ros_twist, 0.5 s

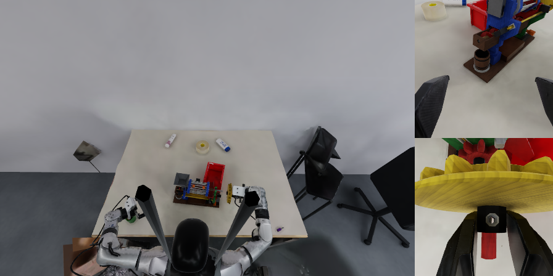R 349 -177 126, 23 65 -72, 96 -4 27, 22. L 253 273 167, 58 -75 -32, -79 -61 2, 81. Camera -49 -47 1061, 65 3 -76, 6 -100 1

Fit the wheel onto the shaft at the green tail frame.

right_twist: {linear: {x: 0.002, y: 0.000, z: 0.001}, angular: {x: 0.01, y: 0.00, z: 0.00}}
right_gripper: {position: 0.000}
left_twist: {linear: {x: 0.000, y: 0.000, z: 0.000}, angular: {x: 0.00, y: 0.00, z: 0.00}}
left_gripper: {position: 0.082}
